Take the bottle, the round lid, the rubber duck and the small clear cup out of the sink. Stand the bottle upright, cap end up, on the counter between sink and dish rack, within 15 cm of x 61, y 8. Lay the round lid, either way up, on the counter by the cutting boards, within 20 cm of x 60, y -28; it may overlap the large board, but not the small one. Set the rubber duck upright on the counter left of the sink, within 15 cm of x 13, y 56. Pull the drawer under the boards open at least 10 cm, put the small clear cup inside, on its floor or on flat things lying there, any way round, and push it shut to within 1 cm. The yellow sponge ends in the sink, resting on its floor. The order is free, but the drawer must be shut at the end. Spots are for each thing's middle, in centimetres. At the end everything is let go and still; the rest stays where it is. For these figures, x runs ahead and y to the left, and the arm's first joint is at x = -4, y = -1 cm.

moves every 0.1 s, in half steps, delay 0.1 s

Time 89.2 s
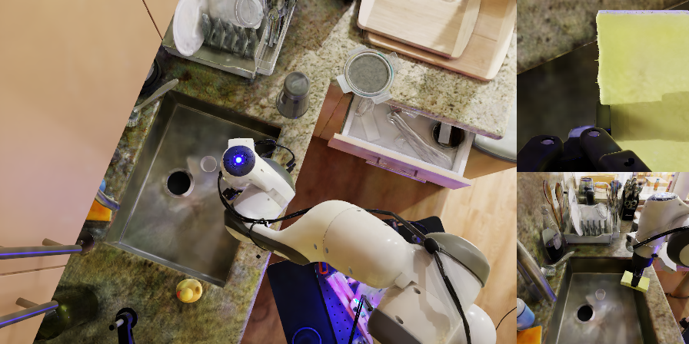C581 R488797289499600501431500428058e564665227

R430518473
R434532475
R438546478
R434560477
R444552482
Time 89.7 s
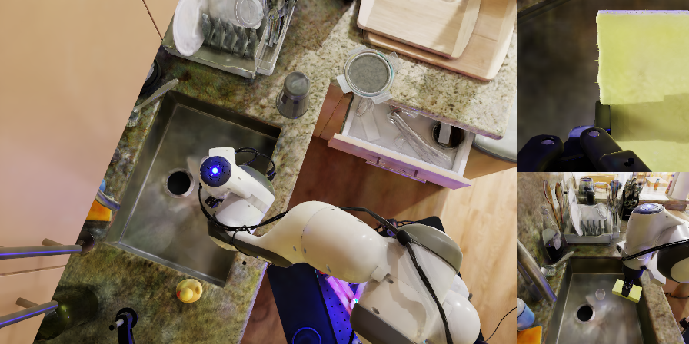C581 R476802283500600500431500428058e557669230

R447562487
R452572493
R454584493
R462570494
R464576494
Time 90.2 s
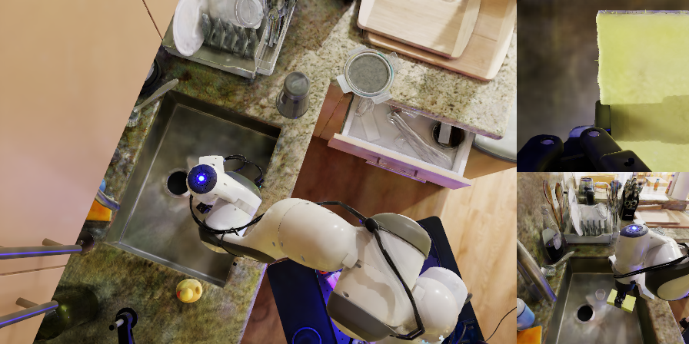C581 R470815280502600499431501428058e548675235

R466580497
R466586499504502504490
R470572499504502504490
R470570501504502504490
R472564503506502505490
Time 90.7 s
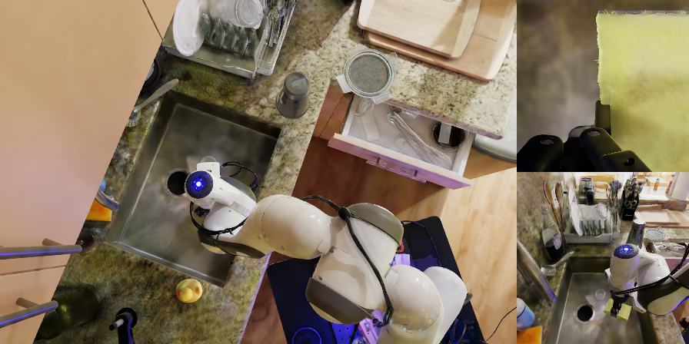C581 R466829279502600498431500428058e541684239

R474558503506502505490
R476554502506502505490
R478544502506502505490
R479536504506502505490
R481524504506502505490
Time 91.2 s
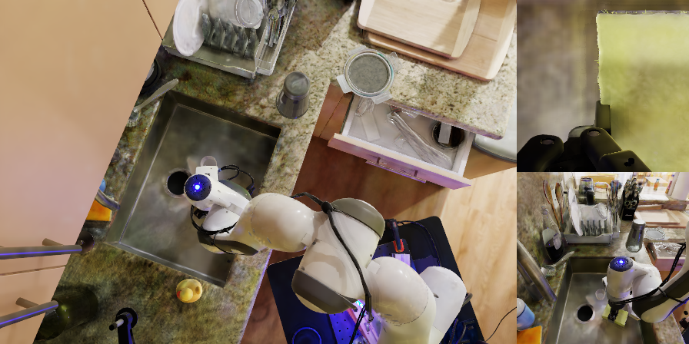C581 R464840278502600498431500428058e536691242

R483518504506502505490
R485516505506502505490
R487516505506502505490
R489518505506502505490
R489518505506502505490
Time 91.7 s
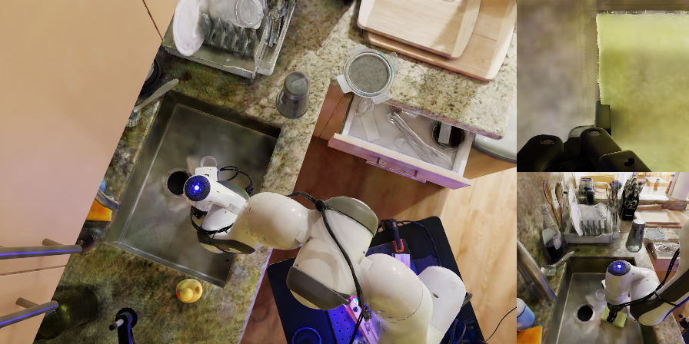C581 R463844278502600498431500428058e534694243

R489512505506502505490
R489506505506502505490
R489502505508502505490
R490502503508502505490
R494502501506502503490
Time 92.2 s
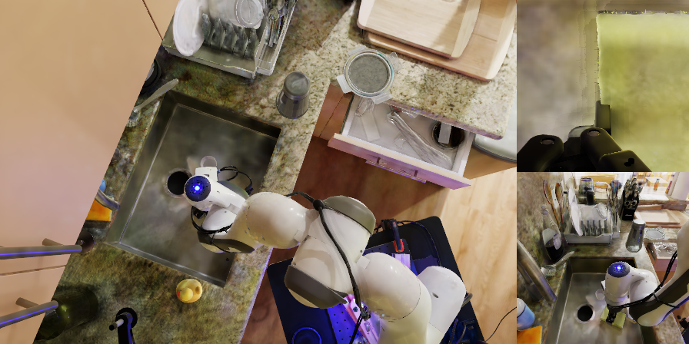C581 R462846279501600499430500428058e533695243

hold
hold
R504500498
R504500498
R504498498
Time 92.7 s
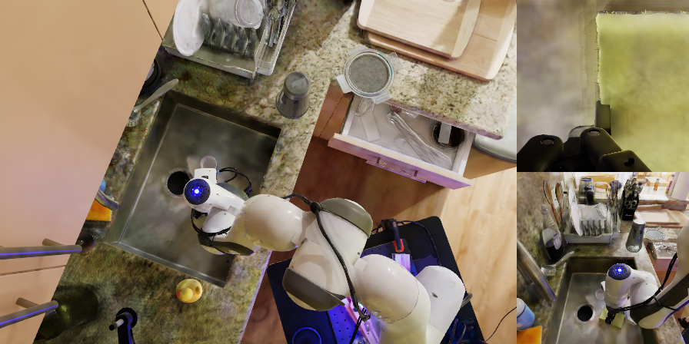C581 R461846279500600501430501429058e532696242

R504498498
R504498498
R504498498
R504498496
R504498498
R504498496
R504498496
R504498496
R504498498
R504498498
R504498498
R504498498
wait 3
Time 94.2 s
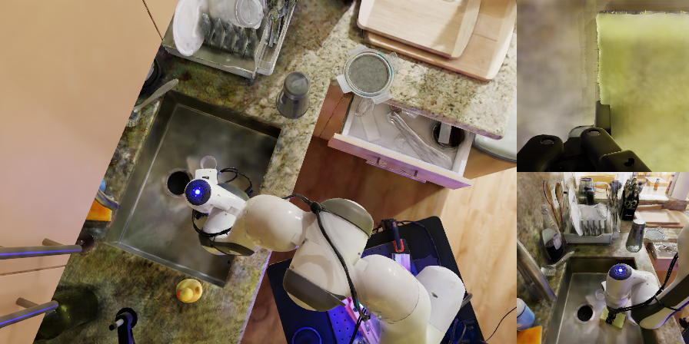C581 R462846278500600501430501429058e532695242

hold
hold
R498498502500500500531
R498498502500500500531
R498500502500500500531
R498498502500500500523
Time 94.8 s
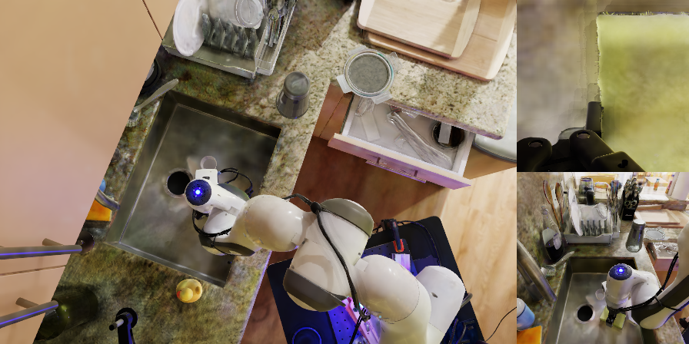C581 R462846278500600501430501429071e532695242

R496498502500500502514
R496498502500500502505
R496498502
R496498502
R496498502
R496498502
hold
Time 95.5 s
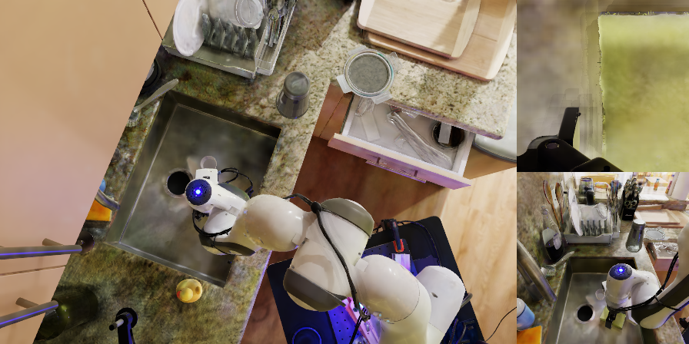C581 R462846279500600501430501429089e532695242

hold
hold
R498474498
R498448498
R499412508498502500491
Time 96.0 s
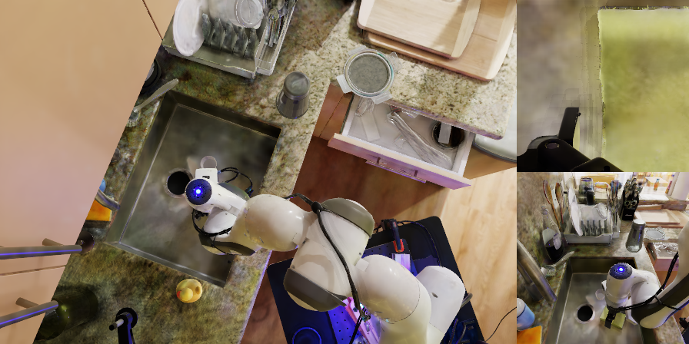C581 R461845279499600501430500429089e533694242

R504386517498506498491
R508396539496514496494
R508418557494522495500
R505448565494526495500
R498472576494528495500
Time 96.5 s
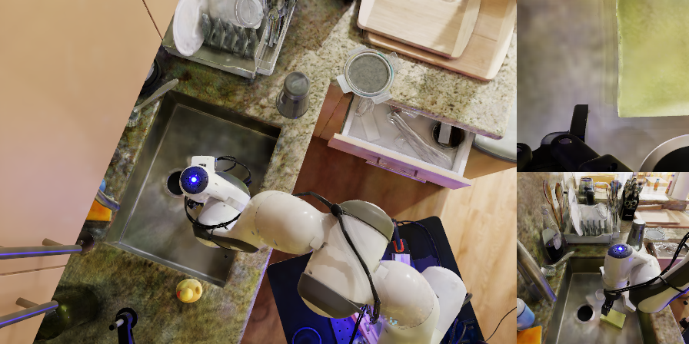C581 R460828287498600503426500433080e539687241

R490486581494530495500
R484494581494528495500
R482504560494522495500
R481510552494520495500
R481512544494518495500
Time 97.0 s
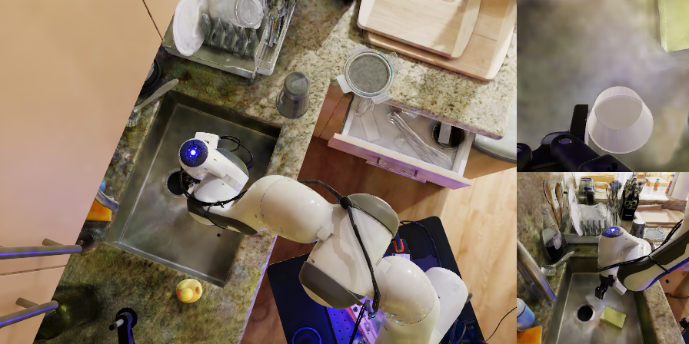C581 R460822301498600503417500445080e540688244

R482510540494516495500
R484510537494516495500
R487508531496514496500
R487510525496512496500
R488510521494510495500
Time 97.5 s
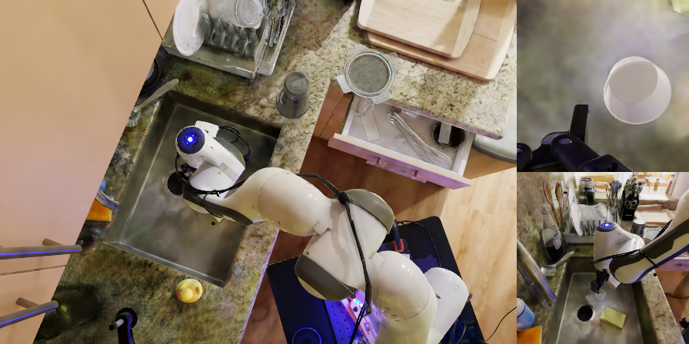C581 R458822308498600502413500451080e539691247

R490510519494510495500
R490510519494510495500
R490510517494508495500
R491510511494506495500
R491512505494506497500
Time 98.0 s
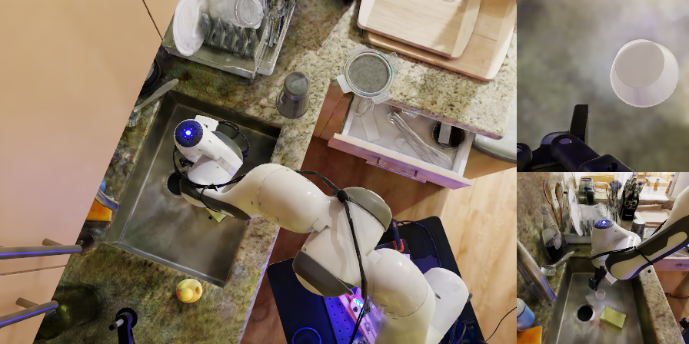C581 R457821312499600502411500455080e538693248

R494512501496504498500
R494512499496504496500
R494512499496504496500
R494512499496504496500
R494512499
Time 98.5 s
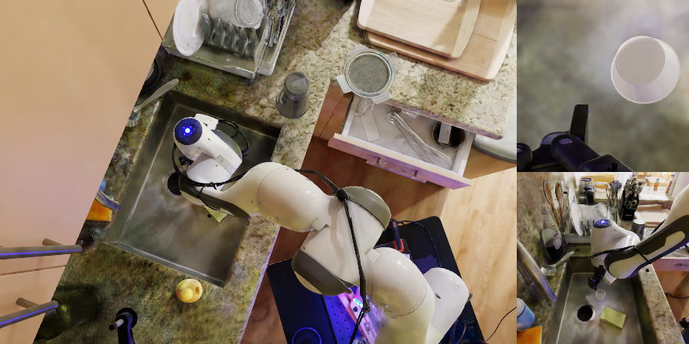C581 R457821313499600502410500456080e538694249

R496508500
R496504498
hold
hold
hold
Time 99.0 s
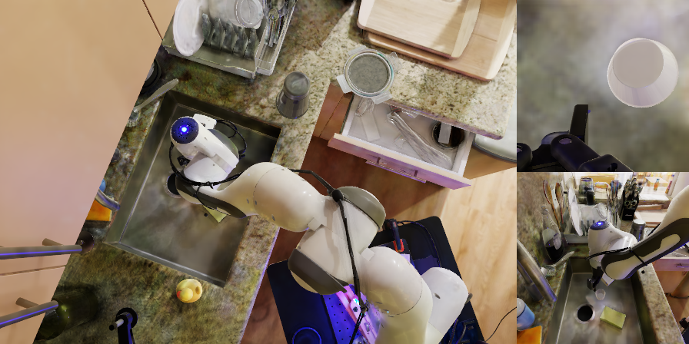C581 R456823312501600501410501457080e536696249

R504498500
R504498500
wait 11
R502524496
R503548494
R503570494
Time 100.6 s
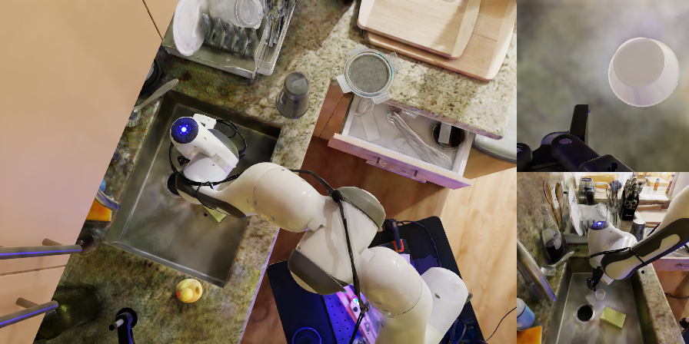C581 R457823312501600501410501457080e536697249

R498582498
R492582503
R487570505503500506500
R485556509503500506500
R483546510503500506500
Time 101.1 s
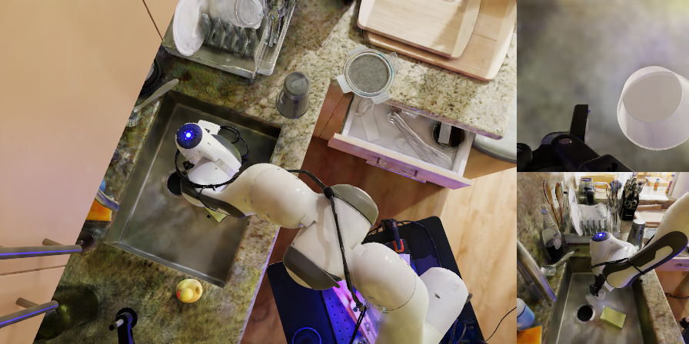C581 R459834310503600499410502457080e534701250

R481538512504500504500
R481534512503500506500
R478534514503500506500
R478534514503500506500
R478534514503500506500
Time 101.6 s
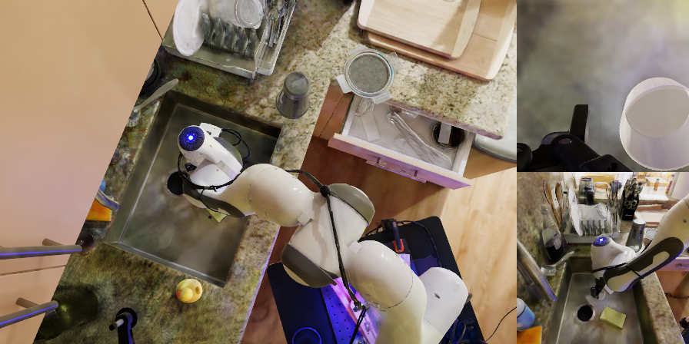C581 R459839310503600499410502457080e533704251

R478532514503500506500
R478526514503500506500
R478520514504500504500
R478516514504500504500
R478514514504500504500
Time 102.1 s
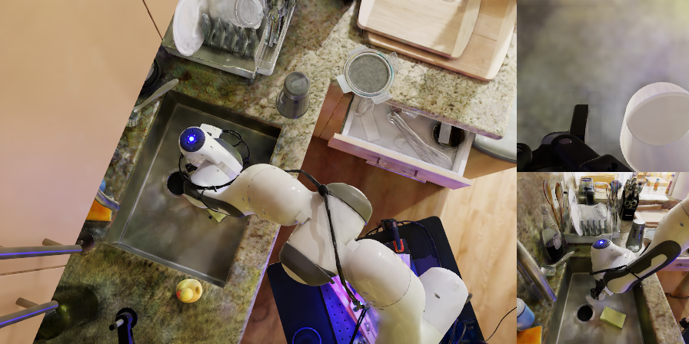C581 R459842310502600499410502457080e532705252

R481514512
R487512507
R492508503
R496502500
hold
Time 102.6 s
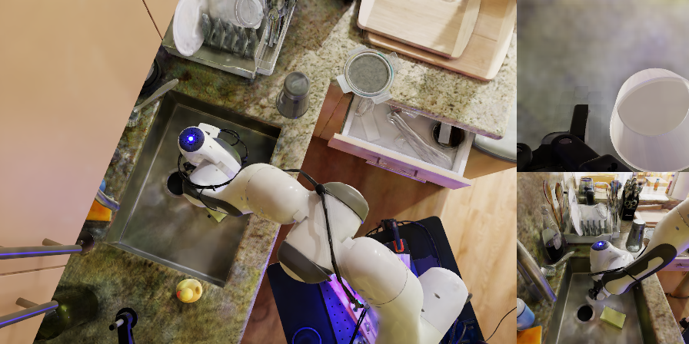C581 R457844312501600500410501457080e532708253

R502496498
R504496498
R504496498
R504496498
R504496498
R504496498
R504496498
R504496498
R504496498
R504496498
R504498498
R504498498
R504498498
R504498496
R504498496
R504500496
R504500496
R504500498
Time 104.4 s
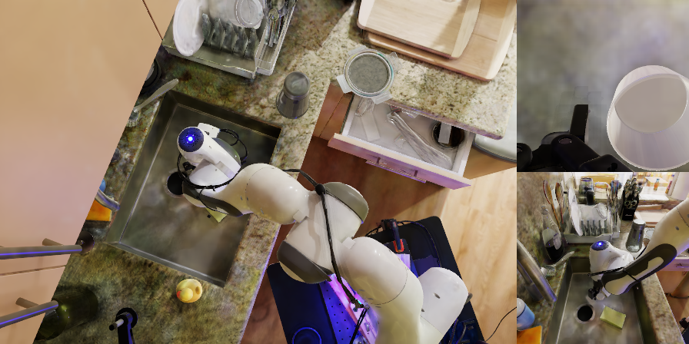C581 R456843312500600501410501457080e532708253

hold
hold
hold
hold
R500500500500500500460
R500500500500500500460
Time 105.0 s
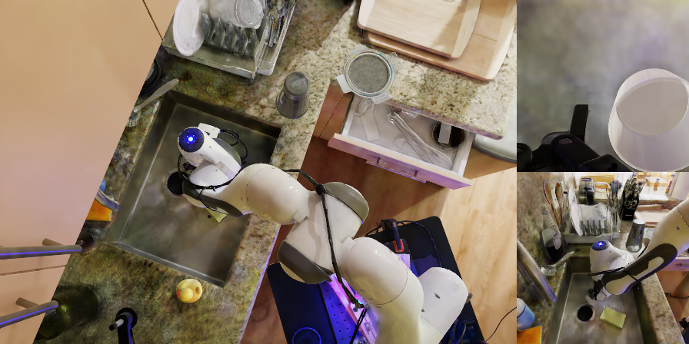C581 R457843312501600500410501457078e532708253

R500500500500500500460
R500500500500500500460
R500500500500500500460
R500502500500500500460
R500502500500500500460
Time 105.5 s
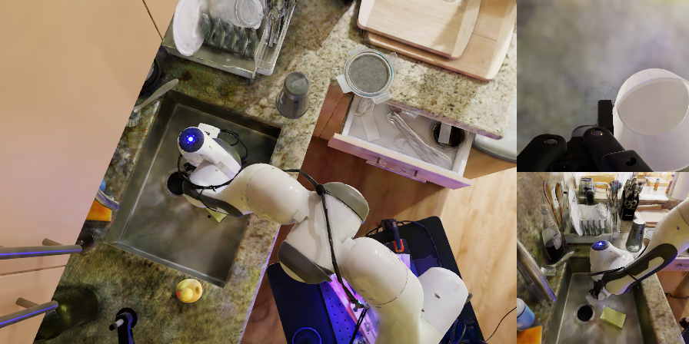C581 R457843311501600500410501457056e532707252

R500500502500500500460
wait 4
R506472499
R514444497
R525402494
R537370490
R546346487
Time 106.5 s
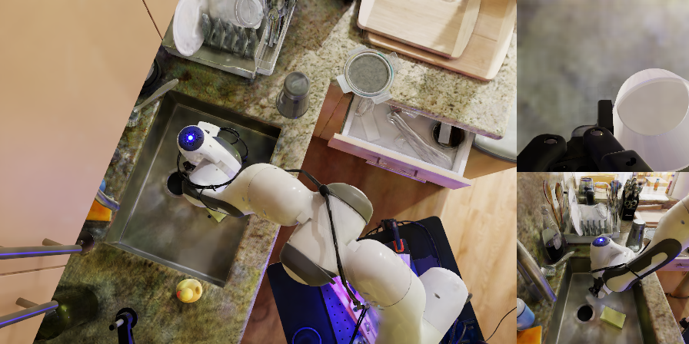C581 R457837312500600501409500458056e534703251

R552336481
R565340478
R575346477498500500490
R599368480498502500490
R618384484498506500490
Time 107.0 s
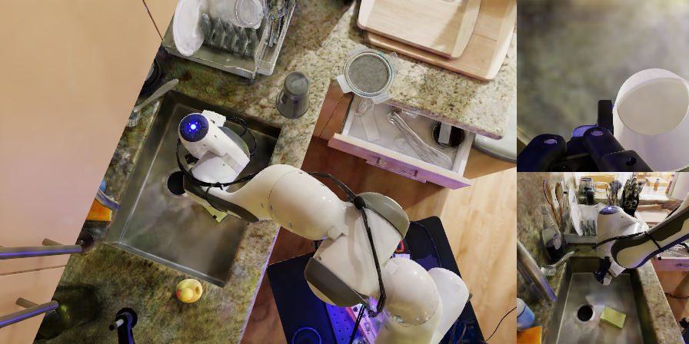C581 R465808311501600502408501460056e544684244

R624420489496508502490
R620446490496508502490
R611466491496508502490
R575482490496506504490
R569490491498506504490
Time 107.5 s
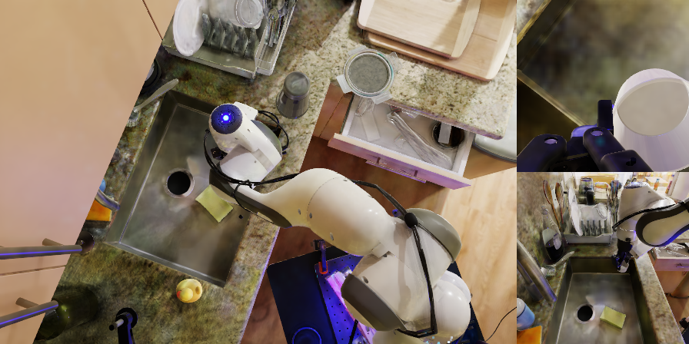C581 R487795312503600501406503466056e558671237

R571494497499506506490
R580496502499508506490
R562494506501506508490
R563492509501508508490
R565492509501508508490
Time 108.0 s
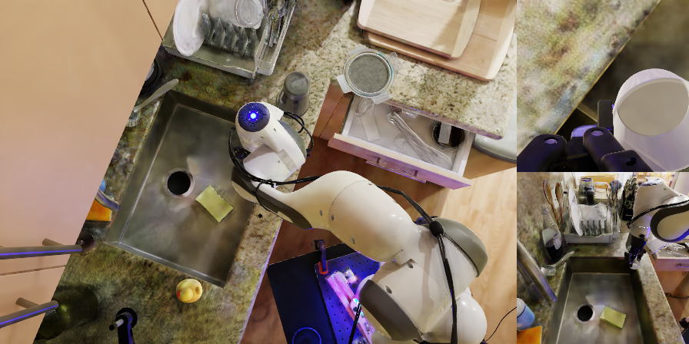C581 R501794311504600500404504472056e564667233

R575494512501510508490
R557494510503506510490
R561494512503506510490
R565492515503508508490
R575492518503510508490
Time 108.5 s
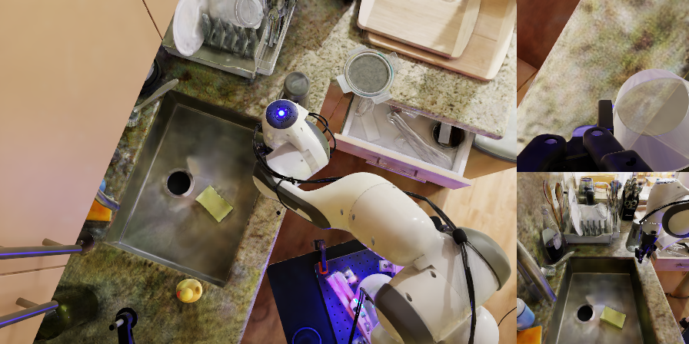C581 R516794312504600499402504480056e571664230

R556492518503506508490
R560494518503506508490
R562494520503506508490
R572496523503508508490
R556494524505506509490
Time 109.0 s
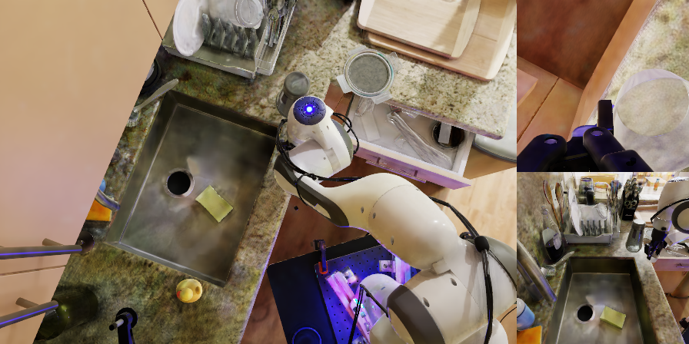C581 R531794313504600498401504487056e576662228

R560494526505508509490
R562494526505508509490
R573494530505508507490
R557494528505506507490
R561494530505506507490
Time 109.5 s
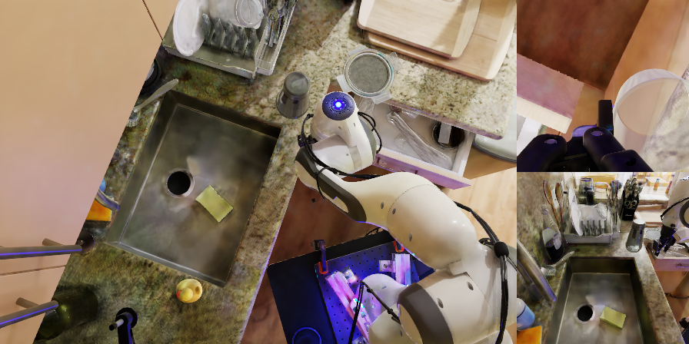C581 R546794316503600498400503494056e580661226

R565496535505506507490
R575496538505508507490
R559496536505506507490
R560496538505506507490
R564496539505506507490
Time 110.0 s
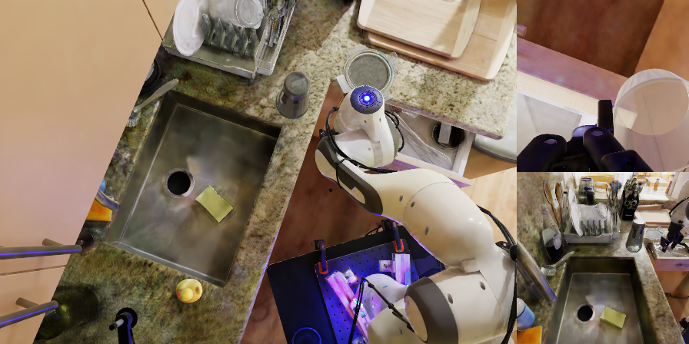C581 R560794319503600498400503501056e583661226

R574498544505508507490
R558498540508506505490
R562500543508506505490
R566500545506508505490
R578502548506508505490
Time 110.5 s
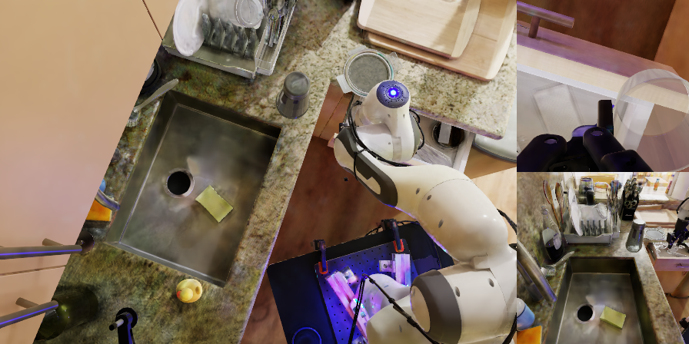C581 R573794322502600498400502507056e585661227

R564502547506506505490
R567504553506506503490
R569506557506506503490
R580508564506508503490
R566508561506506503490
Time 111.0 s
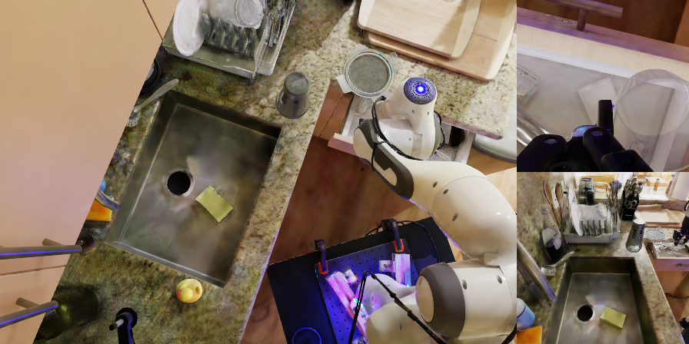C581 R587794324501600498401501514056e588661228

R568520563506506501490
R568532563506506501490
R576544566506506501490
R560538560504504500490
R552556558
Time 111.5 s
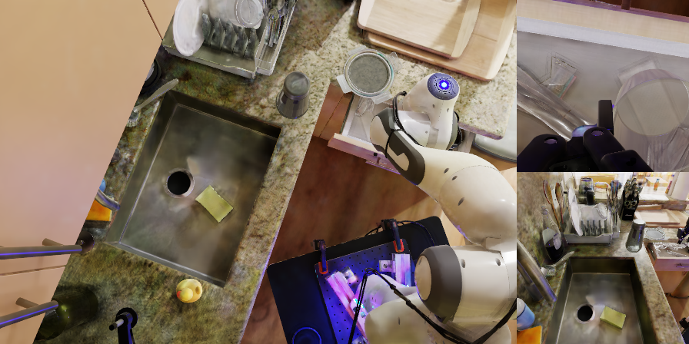C581 R599798328500600498402501520056e588663234

R540570556504500498490
R536588556506500499490
R529574553
R521582550
R513586550506496501490
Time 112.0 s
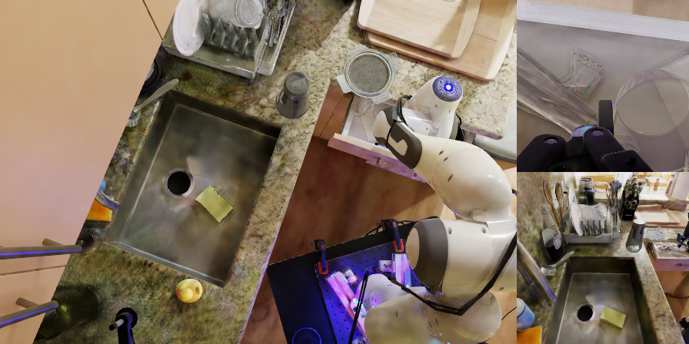C581 R606809330501600498403501523056e587667244

R509592547506496501490
R509582545506496501490
R509576545506496501490
R507568545506496501490
R507560545506496501490
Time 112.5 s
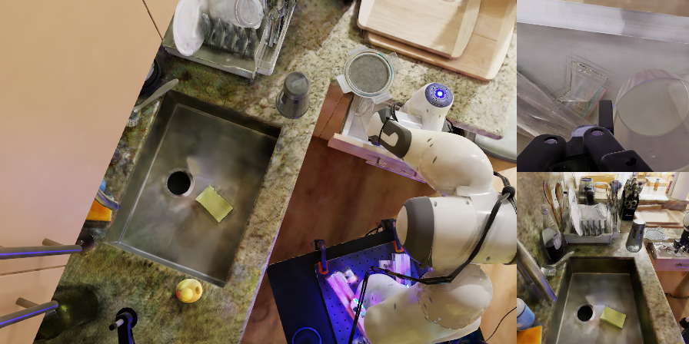C581 R607823331501600498403501523056e586673253

R506552543506496501490
R506546543506496501490
R506540541508498501490
R504534541508498501490
R504532539508496501490
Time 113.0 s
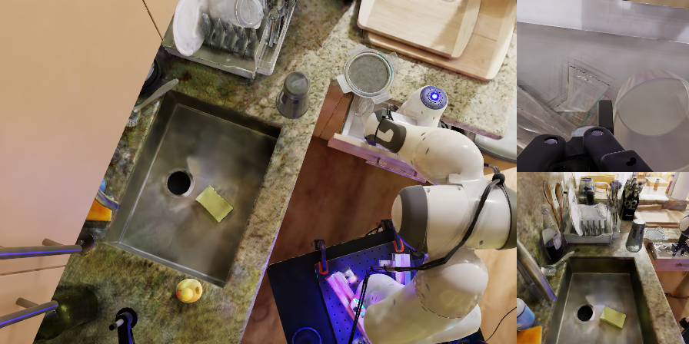C581 R608830332501600497403502523056e586678259

R504532537506496501490
R502532536506496503490
R502528536506496503490
R504522537508496501490
R504518537508496501490
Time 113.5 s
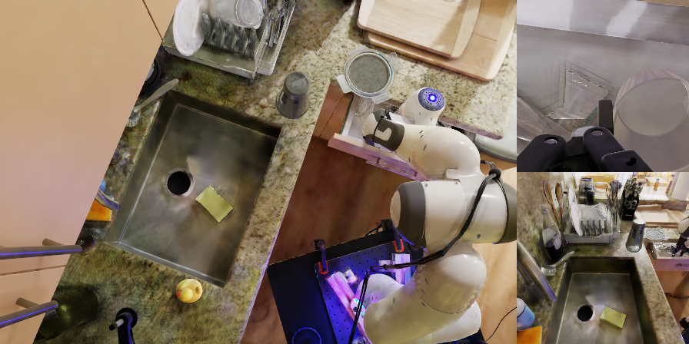C581 R608833332501600497403502523056e586680261

R502514536508498501490
R503512534506498501490
R503512534506498501490
R503512528
R502510520
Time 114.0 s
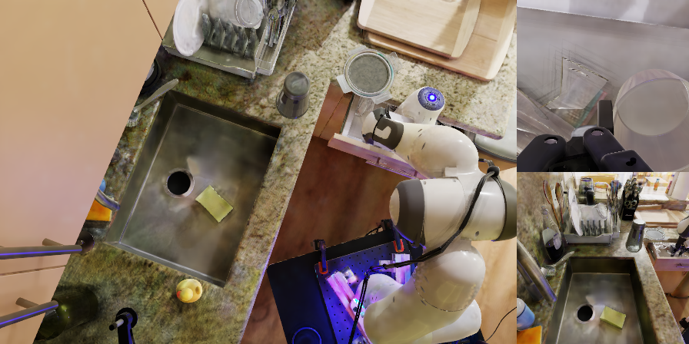C581 R608834334501600499403501523056e586681262

R501508510
R500502504
hold
R498494498
R498494498
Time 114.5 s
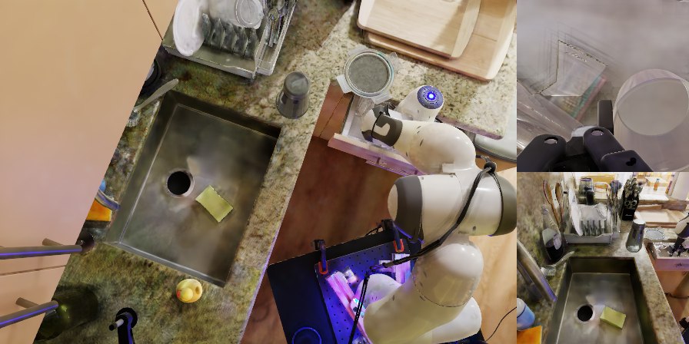C581 R608836337501600500402501522056e586683264

R498496496
R498496496
R498496496500500502517
R498496496500500502517
R498496496500500502517
R500496496500500500510
R498496496
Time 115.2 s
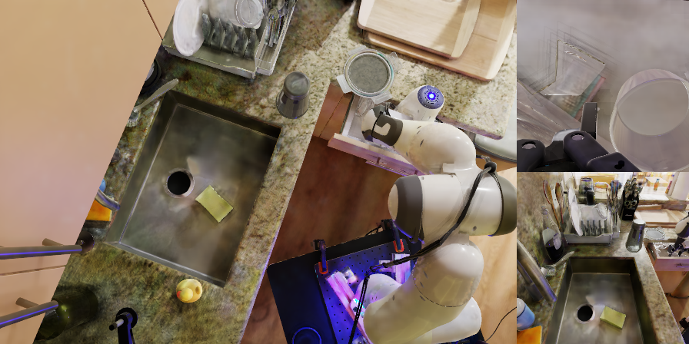C581 R608836337501600500402501522072e586683264

R498496496
R498496496
R499498494
R499498494
R499500494
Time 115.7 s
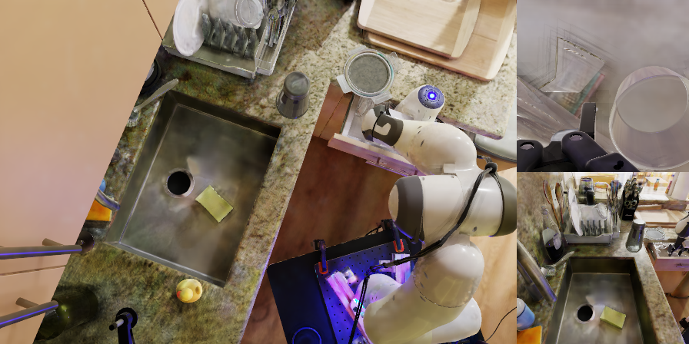C581 R608835337501600501402500522072e586683264

R500500496
hold
R500470498
R498440496
R499396492
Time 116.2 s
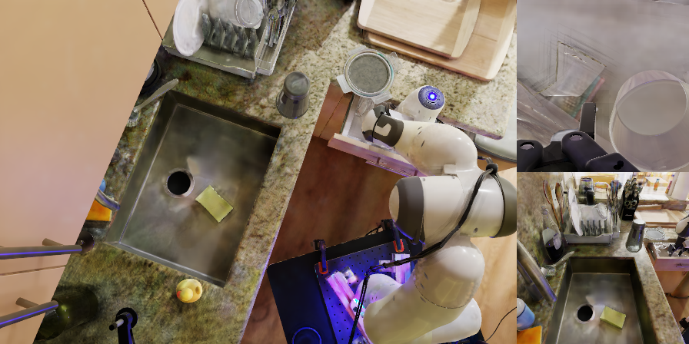C581 R608834337500600501402500522072e586681262

R498362484
R497372453498504500500
R493396427498508498500
R494428405498510498500
R493462391498512496500
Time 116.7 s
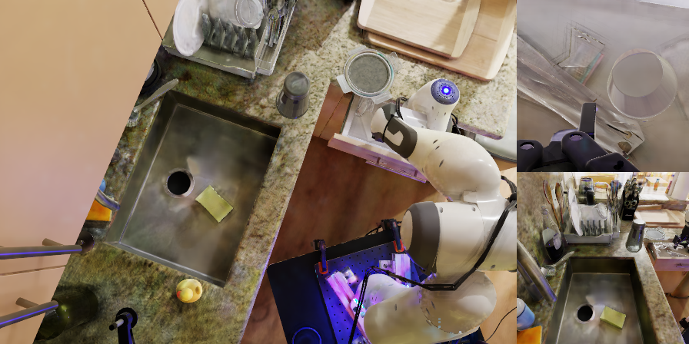C581 R608816335500600503402500521072e587671250

R493482387498514496500
R495494391501514494500
R498496419503512494500
R500498424505512494500
R500500424507512495500
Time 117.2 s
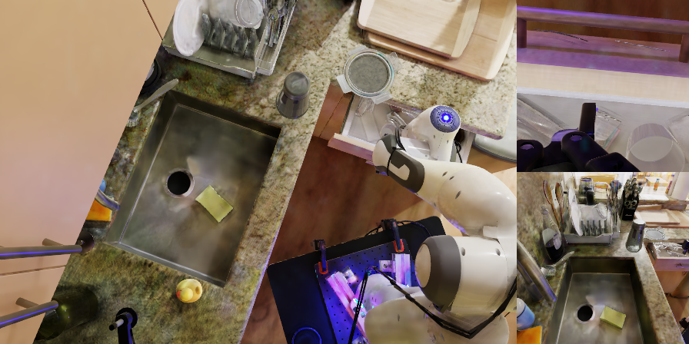C581 R606812314502600501404502527072e589663235

R501502416507514495500
R499500432506512497500
R500520442506510497500
R503540452506510497500
R508554461507510495500
